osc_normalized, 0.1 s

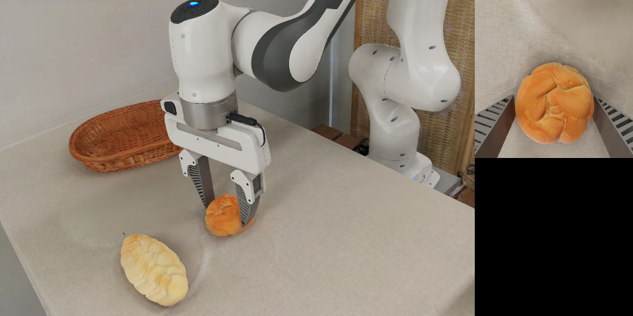R 480 -29 25, 0 0 -100, 22 -97 0, 85. Camera 800 498 553, -47 -69 -56, -78 62 -11

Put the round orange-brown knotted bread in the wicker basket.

[0.000, 0.000, 0.000, 0.000, 0.000, 0.000, -0.88]
